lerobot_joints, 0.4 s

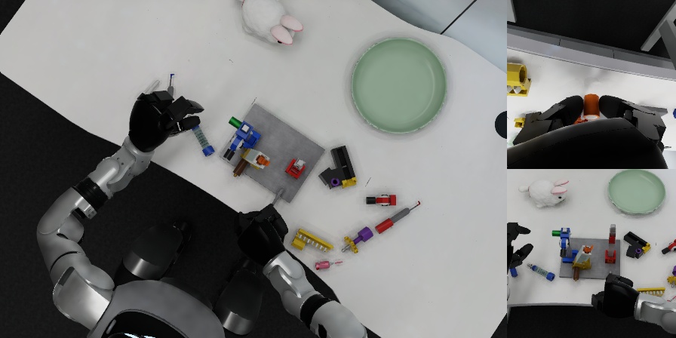R joints -57 -51 112 -14 -74 32 -20, 259 -44 35, 62 11 -77, -17 99 0, 16, tips -9 63 133, -10 87 130, -47 33 64. L joints -11 42 -24 10 27 -8 49, 359 165 149, 72 -55 -41, 48 -3 88, 29, tips 6 62 125, 8 99 131, 44 39 55. Camera 242 -26 1392, 6 4 -100, 50 -87 0
{"right_j1.pos": -57.1, "right_j2.pos": -50.7, "right_j3.pos": 112.4, "right_j4.pos": -14.3, "right_j5.pos": -74.2, "right_j6.pos": 31.9, "right_j7.pos": -20.2, "right_grip.pos": 17, "right_thumb_x.pos": -9.4, "right_thumb_y.pos": 62.7, "right_thumb_z.pos": 132.7, "right_index_x.pos": -9.7, "right_index_y.pos": 87.5, "right_index_z.pos": 130.4, "right_middle_x.pos": -46.7, "right_middle_y.pos": 32.7, "right_middle_z.pos": 64.2, "left_j1.pos": -11.2, "left_j2.pos": 42.4, "left_j3.pos": -23.7, "left_j4.pos": 10.5, "left_j5.pos": 26.6, "left_j6.pos": -8.3, "left_j7.pos": 48.7, "left_grip.pos": 30, "left_thumb_x.pos": 6.0, "left_thumb_y.pos": 62.0, "left_thumb_z.pos": 124.8, "left_index_x.pos": 7.9, "left_index_y.pos": 99.1, "left_index_z.pos": 131.3, "left_middle_x.pos": 44.0, "left_middle_y.pos": 38.6, "left_middle_z.pos": 54.9}

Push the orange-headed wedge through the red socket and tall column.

{"right_j1.pos": -59.0, "right_j2.pos": -49.0, "right_j3.pos": 110.1, "right_j4.pos": -8.9, "right_j5.pos": -69.4, "right_j6.pos": 28.9, "right_j7.pos": -23.5, "right_grip.pos": 0, "right_thumb_x.pos": -9.4, "right_thumb_y.pos": 62.7, "right_thumb_z.pos": 132.7, "right_index_x.pos": -9.7, "right_index_y.pos": 87.6, "right_index_z.pos": 130.4, "right_middle_x.pos": -46.7, "right_middle_y.pos": 32.7, "right_middle_z.pos": 64.2, "left_j1.pos": -11.2, "left_j2.pos": 42.4, "left_j3.pos": -23.7, "left_j4.pos": 10.5, "left_j5.pos": 26.6, "left_j6.pos": -8.3, "left_j7.pos": 48.7, "left_grip.pos": 35, "left_thumb_x.pos": 5.9, "left_thumb_y.pos": 62.2, "left_thumb_z.pos": 124.8, "left_index_x.pos": 7.7, "left_index_y.pos": 98.6, "left_index_z.pos": 131.2, "left_middle_x.pos": 44.0, "left_middle_y.pos": 38.6, "left_middle_z.pos": 54.9}
